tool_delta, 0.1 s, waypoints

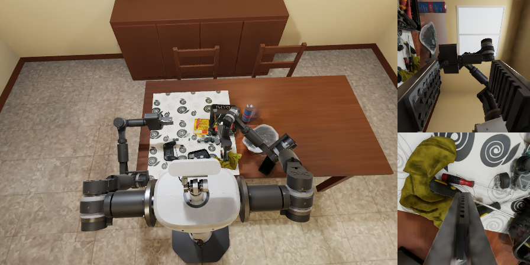R 137 1270 607, -1 100 -3, -26 3 96, 0. L -186 1103 695, 100 -1 5, -1 -100 0, 42. Camera 1382, -1 87 49, 100 1 0

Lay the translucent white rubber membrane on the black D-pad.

R448486475497499499500 L500498499500499500499
